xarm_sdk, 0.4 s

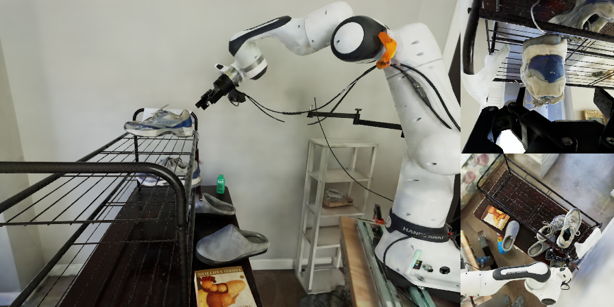R 751 -167 435, 53 52 -67, -69 72 1, 88. Camera 288 682 510, 33 -90 -27, -93 -36 5
arm.set_servo_cartesian([750.6, -167.2, 434.6, 179.3, 47.8, -136.9])
arm.set_gripper_position(850)

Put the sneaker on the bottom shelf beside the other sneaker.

arm.set_servo_cartesian([773.1, -160.2, 420.6, 179.4, 47.9, -135.9])
